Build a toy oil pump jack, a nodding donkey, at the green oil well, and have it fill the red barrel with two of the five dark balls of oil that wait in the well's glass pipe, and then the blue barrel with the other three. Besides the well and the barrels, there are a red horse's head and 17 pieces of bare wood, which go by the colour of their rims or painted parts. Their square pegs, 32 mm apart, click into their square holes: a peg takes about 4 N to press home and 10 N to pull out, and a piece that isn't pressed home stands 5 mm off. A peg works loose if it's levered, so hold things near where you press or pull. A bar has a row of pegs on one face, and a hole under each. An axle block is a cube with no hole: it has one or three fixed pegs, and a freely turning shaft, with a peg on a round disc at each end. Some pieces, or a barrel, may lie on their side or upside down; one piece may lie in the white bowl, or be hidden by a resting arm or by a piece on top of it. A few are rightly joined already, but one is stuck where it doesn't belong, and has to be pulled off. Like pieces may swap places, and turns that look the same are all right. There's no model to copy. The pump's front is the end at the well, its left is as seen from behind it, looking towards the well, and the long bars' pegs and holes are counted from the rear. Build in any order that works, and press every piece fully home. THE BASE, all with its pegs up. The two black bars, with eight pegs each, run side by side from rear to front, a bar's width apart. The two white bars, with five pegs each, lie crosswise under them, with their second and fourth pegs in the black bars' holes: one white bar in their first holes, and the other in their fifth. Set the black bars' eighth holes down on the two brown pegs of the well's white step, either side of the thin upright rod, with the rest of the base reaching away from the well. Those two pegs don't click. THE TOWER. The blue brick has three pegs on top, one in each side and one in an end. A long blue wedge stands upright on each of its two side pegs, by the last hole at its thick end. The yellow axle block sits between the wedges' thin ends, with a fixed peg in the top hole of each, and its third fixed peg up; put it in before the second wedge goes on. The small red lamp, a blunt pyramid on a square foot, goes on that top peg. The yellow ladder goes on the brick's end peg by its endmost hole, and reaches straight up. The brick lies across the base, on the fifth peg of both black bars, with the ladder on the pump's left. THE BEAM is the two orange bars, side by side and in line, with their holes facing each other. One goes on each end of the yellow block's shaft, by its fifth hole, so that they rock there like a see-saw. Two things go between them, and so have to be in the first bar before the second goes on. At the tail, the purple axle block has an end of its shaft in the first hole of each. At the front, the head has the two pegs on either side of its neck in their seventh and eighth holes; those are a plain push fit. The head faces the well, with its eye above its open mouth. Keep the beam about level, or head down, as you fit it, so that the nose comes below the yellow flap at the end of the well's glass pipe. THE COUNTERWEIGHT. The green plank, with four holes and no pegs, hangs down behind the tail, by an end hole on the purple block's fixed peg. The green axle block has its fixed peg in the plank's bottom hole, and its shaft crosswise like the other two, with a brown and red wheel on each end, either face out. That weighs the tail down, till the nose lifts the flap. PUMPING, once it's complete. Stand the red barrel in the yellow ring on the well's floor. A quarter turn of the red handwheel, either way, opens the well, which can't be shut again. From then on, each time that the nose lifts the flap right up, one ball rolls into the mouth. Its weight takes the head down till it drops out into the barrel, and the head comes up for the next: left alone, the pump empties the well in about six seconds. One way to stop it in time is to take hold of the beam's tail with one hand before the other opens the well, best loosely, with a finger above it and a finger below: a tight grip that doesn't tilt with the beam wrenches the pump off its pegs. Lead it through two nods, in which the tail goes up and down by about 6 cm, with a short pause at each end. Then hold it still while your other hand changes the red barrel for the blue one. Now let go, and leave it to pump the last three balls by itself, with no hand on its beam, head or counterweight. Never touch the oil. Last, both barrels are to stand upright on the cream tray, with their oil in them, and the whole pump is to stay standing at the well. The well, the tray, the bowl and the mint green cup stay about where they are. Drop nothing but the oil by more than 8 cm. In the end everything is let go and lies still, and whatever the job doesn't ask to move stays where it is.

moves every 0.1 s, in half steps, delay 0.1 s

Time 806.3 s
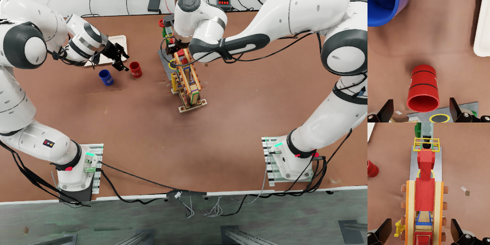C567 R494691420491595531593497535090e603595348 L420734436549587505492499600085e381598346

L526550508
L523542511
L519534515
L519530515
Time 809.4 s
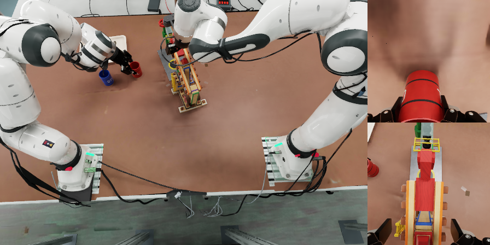C567 R494691420491595531593497535090e603595348 L426746438549587505491499600060e385604353

L498498498498500500460
L498498498498500500460
hold
hold
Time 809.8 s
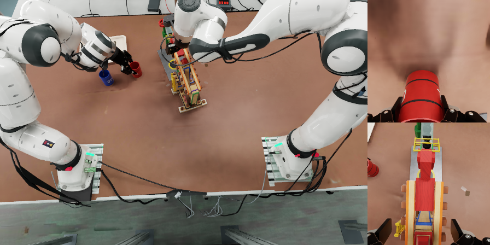C567 R494691420491595531593497535090e603595348 L426746438549587505491499600060e385604353

L500498496
L502498498
hold
hold
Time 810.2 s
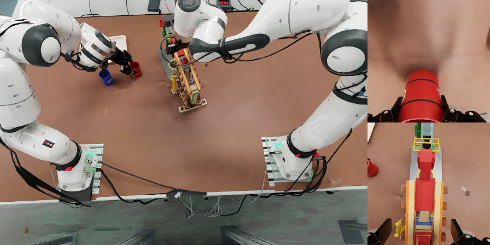C567 R494691420491595531594497535090e603595348 L426746437550587505490500600060e385604353

hold
hold
L500490500
L500482500
L502464500
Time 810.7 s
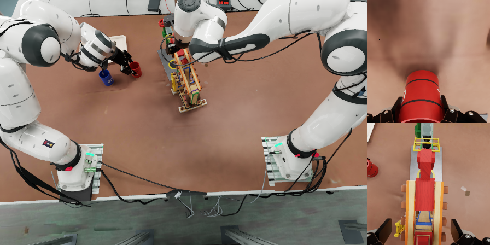C567 R494691420491595531594497535090e603595348 L426745437549587505491500600060e385604353

L502448500
L518444505500494500490
L536444508502490500490
L562464510502484502490
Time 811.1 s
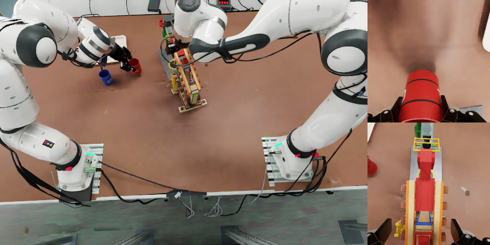C567 R494691420491595531594497535090e603595348 L428739439550587505489500599060e384602350

L579484515502480502490
L581500519502478504490
L587510527502476504490
L588518535502474502490
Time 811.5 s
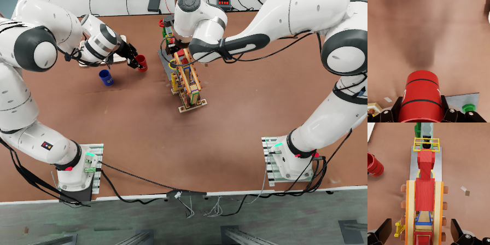C567 R494691420491595531594497535090e603595348 L438734440548587509481501598060e387601347

L592526543502472502490
L568532540502478500490
L572536542504478500490
L576536544504476500490
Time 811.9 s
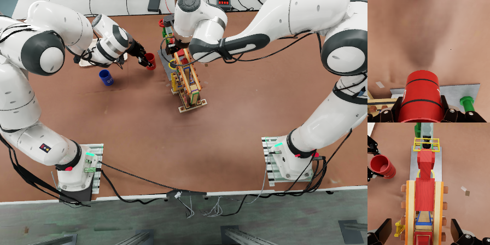C567 R494691420491595531594497535090e603595348 L450733442546588513470501596060e393602347

L587534547504472498490
L572530538504478498490
L576532538504478498490
L580532543502476498490
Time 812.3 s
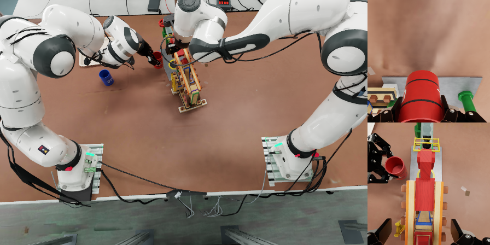C567 R494691420491595531594497535090e603595348 L461734445544588518461500592060e398606349

L584532545504472498490
L568532540504478498490
L560538538504482500490
L550540537504482500490
